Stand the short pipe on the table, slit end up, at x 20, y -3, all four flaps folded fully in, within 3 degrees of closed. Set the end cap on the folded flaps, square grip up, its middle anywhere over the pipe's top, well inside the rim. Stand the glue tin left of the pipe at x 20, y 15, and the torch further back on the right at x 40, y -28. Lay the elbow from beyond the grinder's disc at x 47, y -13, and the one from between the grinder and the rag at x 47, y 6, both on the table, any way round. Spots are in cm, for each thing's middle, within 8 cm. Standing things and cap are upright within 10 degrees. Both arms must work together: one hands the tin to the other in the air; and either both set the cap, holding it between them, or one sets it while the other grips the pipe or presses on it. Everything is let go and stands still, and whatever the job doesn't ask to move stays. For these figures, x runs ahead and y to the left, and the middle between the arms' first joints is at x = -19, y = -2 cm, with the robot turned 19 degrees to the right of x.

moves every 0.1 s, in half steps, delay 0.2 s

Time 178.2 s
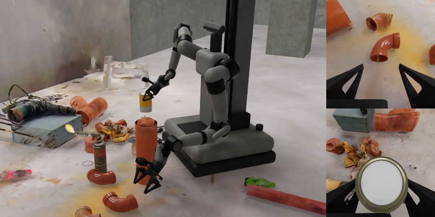C520 R464687811430572504513508599084e528574803 L471717593439568461444497583089e569670657

R406508280472434507490e450560492
R415496262474430507490e442562483
R421474241474424512490e433560469
R433450226475420514490e424554457
R447432221480418514490e421546443
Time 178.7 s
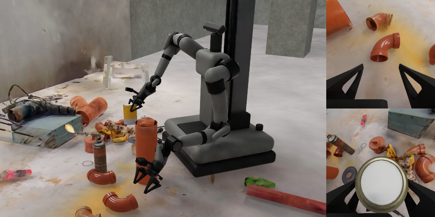C520 R443690764439564453460526588084e517587802 L471717593439568461444497583089e569670657

R467420226486420516490e419538430
R487410235489420517490e420528417
R509402245494422517490e424516406
R523394259498428518490e430504395
R534390274501432520490e439492388
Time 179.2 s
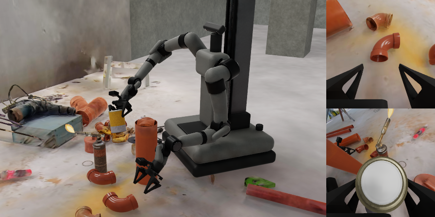C520 R433676703478553418412525540084e499596787 L471717593439568461444497583089e569670657

R548390290506438519490e449484383
R558392308508444520490e460476383
R569396325508450518490e472472385
R572404345511456517490e483468391
R575412366510462514490e492468399
